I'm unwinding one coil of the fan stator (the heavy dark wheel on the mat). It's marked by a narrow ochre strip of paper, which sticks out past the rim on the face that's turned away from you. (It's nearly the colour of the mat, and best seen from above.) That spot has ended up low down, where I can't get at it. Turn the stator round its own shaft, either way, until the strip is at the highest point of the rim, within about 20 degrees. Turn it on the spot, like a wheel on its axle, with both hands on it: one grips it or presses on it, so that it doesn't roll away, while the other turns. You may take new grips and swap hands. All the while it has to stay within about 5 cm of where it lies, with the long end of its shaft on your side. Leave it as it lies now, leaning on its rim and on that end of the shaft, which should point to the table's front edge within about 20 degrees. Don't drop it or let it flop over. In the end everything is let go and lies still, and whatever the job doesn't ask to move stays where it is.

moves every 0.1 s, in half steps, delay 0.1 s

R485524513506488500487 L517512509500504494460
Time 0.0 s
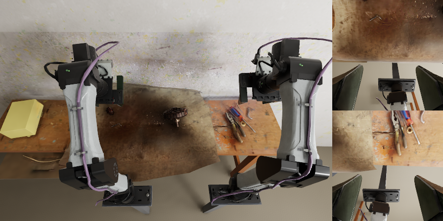C555 R579634353498588548600501502087 L443633351498588548600501501087

R470546524514476499487 L533524518501508488460
R468548528516474499491 L539528521503508488460
R459538539528466500500 L550526526505512482460
R456530551536460501500 L558524530510512479460
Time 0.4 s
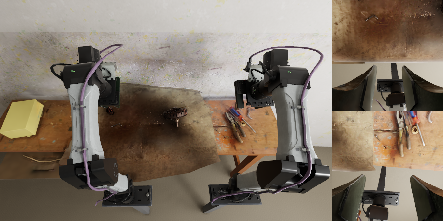C555 R576644354495589546600502509074 L446638353502589546600499498032

R461526543532464500500 L552514526509510481477
R456526549534460500500 L558516528512512479500
R452530553538458501500 L562516531512512475500
R459520541532464500500 L554514524510510479500
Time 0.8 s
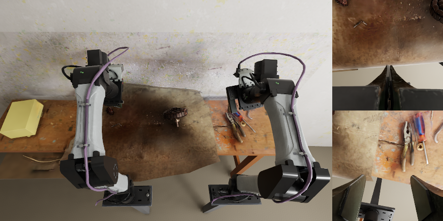C555 R571653358486584553597500525074 L452644357510588546599492493000

R455520545534460500500 L560514526512512477500
R452520553540456501500 L566516533512514473500
R457514539532464502500 L554512524510512477500
R455516541534460502500 L558510526510514475500
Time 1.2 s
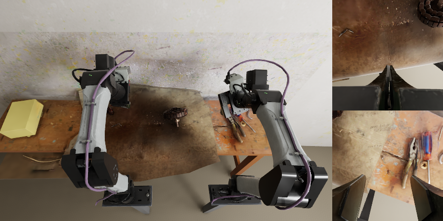C555 R565662362477579557591497540074 L458649361520586547598483488000

R450514549538456503500 L562516531510514473500
R443530546540448501500 L572530533508518469500
R439532546540444501500 L576534536508520467500
R440526550544444503500 L573532541508520467500
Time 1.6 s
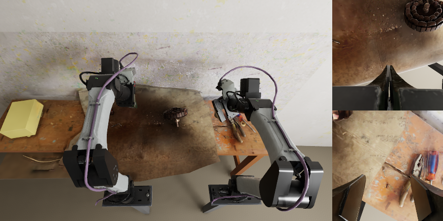C555 R560670366466573560582493556074 L465654364532582547595474481000

R440526552544442503500 L573530541508520467500
R438528548542442503500 L571528539508520467500
R437526544542442501500 L572528537509520465500
R437522540544440503500 L570526535509522465500
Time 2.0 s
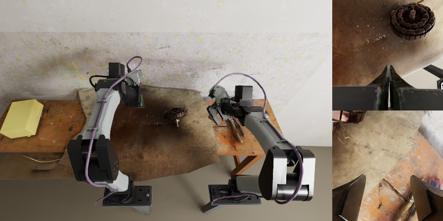C555 R553678371451564559567484573074 L473661369545577546589463474000

R439520536544440503500 L570526535509522465500
R441518534542440503500 L568524533509522465500
R442516530542440503500 L566522529507522464500
R442514524542440503500 L564520527507522464500
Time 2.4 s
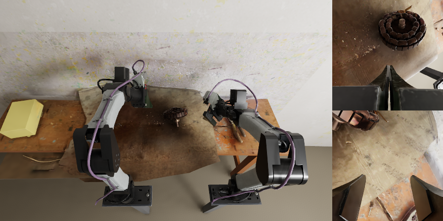C555 R547685376437556553547473584074 L480668374558569543581453466000

R443514518542440503500 L562520525507524464500
R443512514540440505500 L561520522507524464500
R443510512540440505500 L559520520507524462500
R445504512540440505500 L555518518507524462500
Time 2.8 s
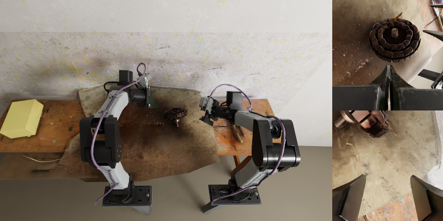C555 R541692378425549543525461589074 L487674379570560539571444458000

R447494516542442505500 L553516516507524464500
R457484511534454506500 L543504509506520472500
R460488499526458506500 L542502505504520472500
R463494491520460505500 L538500503504518474500
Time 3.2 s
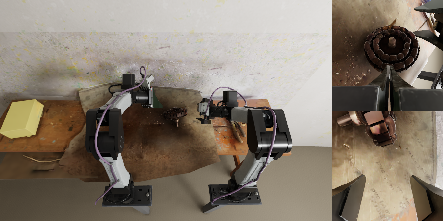C555 R536693382416544533505446584074 L491678382579550535561437452000

R463500489516460505500 L536506503502518474500
R469504486508468507500 L530506498500516478500
R471502482506470506500 L529504494499516480500
R473500480506472506500 L529502494499516480500
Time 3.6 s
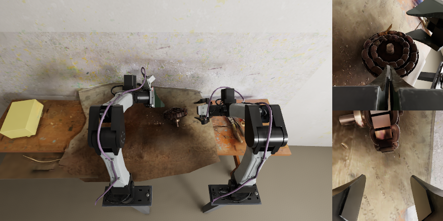C555 R533694383413542525493438578074 L494680384584543533554434448000

R471500482506470506500 L529504494499516480500
R471502480505470508500 L529508494497516480500
R474502478501474508500 L527504494497514482500
R478500476497480508500 L523500492497512484500
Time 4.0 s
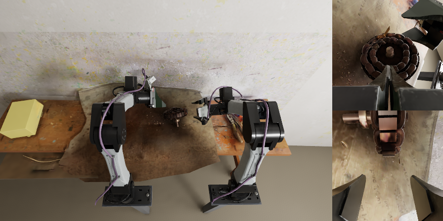C555 R531695384411542519484433572074 L496682385588538530548432445000

R480496476495486510500 L519494489497510488500
R483494481493490510500 L517494487497510490500
R483494481491492509500 L515496487497508492500
R485496481489492509500 L515496487497508492500
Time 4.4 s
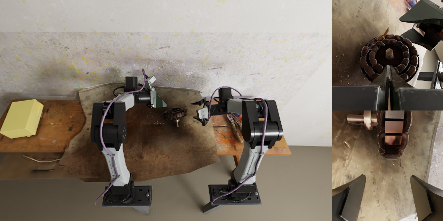C555 R530695383410541515480431570074 L497682386589535529546431444000

R487496485491494507500 L513498489497508492500
R493498489494496506500 L509500491496506494500
R497498492496498504500 L504502494
hold
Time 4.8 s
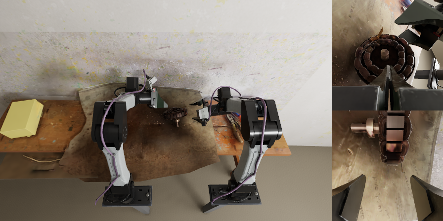C555 R529694381408539511481433572074 L498681384591533525541429443000

hold
hold
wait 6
R475506508500500500492 L517506513
R453510513500500500492 L532512526
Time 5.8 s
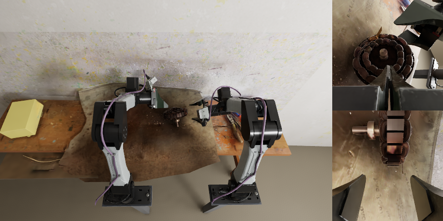C555 R528694381408538510481434572072 L499681384592532525540428443000

R453510513500502498495 L530512526
R455510515 L527508536
R467514516502506496500 L521498544506492504500
R475518514500508496500 L515494545508492505500
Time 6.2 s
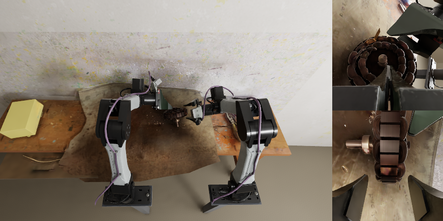C555 R520694381407537508480434572066 L504685384593531521538425445000

R477520510500506496500 L513496541508492505500
R481520509500508496500 L509498537506492504500
R485520509500508496500 L506498534506492504500
R487520507500506496500 L504502528508494505500
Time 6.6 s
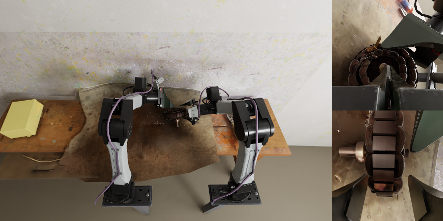C555 R515695382407537508480434572066 L507685387593531522538426445000

R487518509502506496500 L503506520508494505500
R493516508502506496500 L499504518506494504500
R495512508502506496500 L499506514506494504500
R498512506502506496500 L497512508504494506500
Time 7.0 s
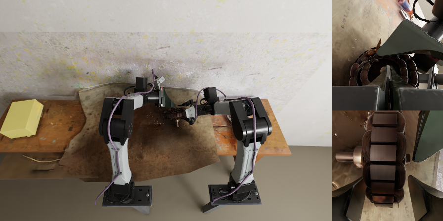C555 R513696383407537508480434572066 L508685388593531522538427444000

R500514504502506496500 L498514506504494506500
R502514504502506496500 L498516502502494506500
R504514502502506496500 L498512504502494504500
R504514502502506496500 L496512504500494504500
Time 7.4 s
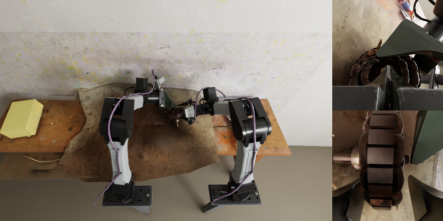C555 R512696383407537509480434572066 L508685388593530523538427443000

R504514502502504496500 L496510504500494506500
R502510502 L496510502498494506500
R502504504 L496510502498494506500
L496510502498494506500
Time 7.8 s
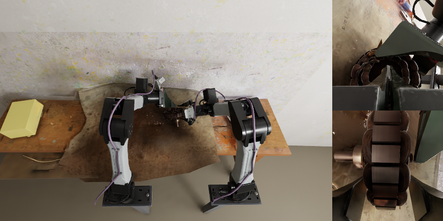C555 R513698383408538510481434572066 L508685388592530523538428442000

L498510502498494506500
L498508500
L498504498
L500502496
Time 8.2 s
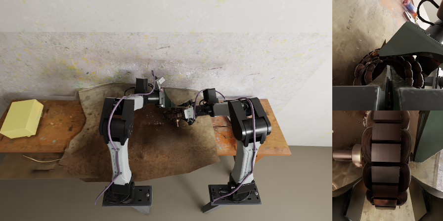C555 R513698384408538511481433572066 L508687389591532526541429443000

L500500494
L500500494
L500500494
L500498494
L500498494
L502498494
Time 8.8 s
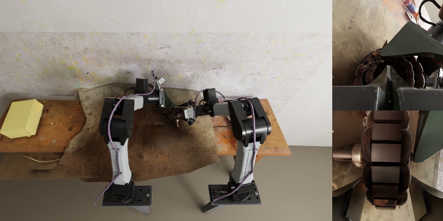C555 R513698384408538511481433572066 L508687389591533526542429443000

L500498494
L500498494
L502498494
L502498494
L500498494
L502498496
L502498496
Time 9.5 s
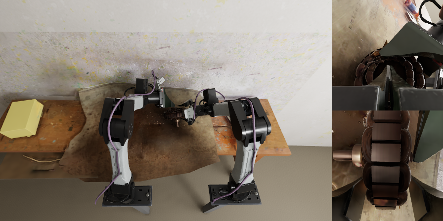C555 R513698384408538511481433572066 L507687389591533527543429444000

L502500496
L502500496
L502500496
L500500496
L500498496
L502498496
hold
L500498500
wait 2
L500496500
L500496502
L500496502
L500494502
L500494504
L500492504
L500492506
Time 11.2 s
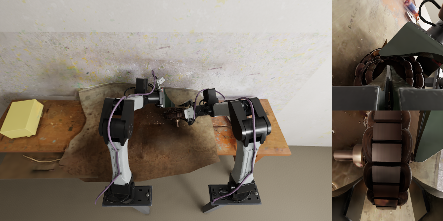C555 R513698383408539511481434572066 L507687389590533526543429444000

L500492506
L499492508
L499492508
L499492508
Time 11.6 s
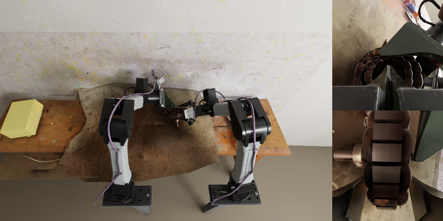C555 R513698383408539511481434572066 L507686389590534526543428445000

L499492510
L499492510
L499492510
L499494510506502498500
